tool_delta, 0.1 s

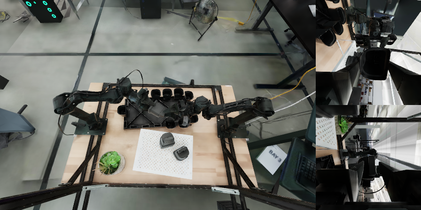R 40 639 259, -98 -9 -18, 8 -99 7, 36. L -27 652 299, 85 3 -52, 8 -100 7, 61. Camera 941, 0 90 43, 100 0 0

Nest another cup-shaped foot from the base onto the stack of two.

R499500503500501500464 L499503500500500500485
